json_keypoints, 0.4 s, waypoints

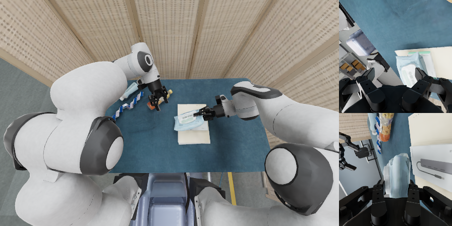R 462 -126 142, -23 88 -43, -15 -46 -87, 39. L 481 85 206, -60 -41 -69, 80 -37 -47, 85. Camera 199 10 870, 34 5 -94, 12 -99 0
{"right": {"points": [488.6, -231.2, 192.9, 465.9, -112.3, 167.6, 457.2, -139.8, 115.8]}, "left": {"points": [552.3, 133.9, 289.6, 522.8, 66.1, 181.5, 438.8, 104.5, 231.4]}}

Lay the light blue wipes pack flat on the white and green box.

{"right": {"points": [480.6, -270.1, 177.8, 466.0, -157.9, 136.6, 466.6, -166.5, 118.1]}, "left": {"points": [554.6, 131.5, 301.1, 526.0, 65.9, 191.4, 446.7, 124.8, 227.0]}}
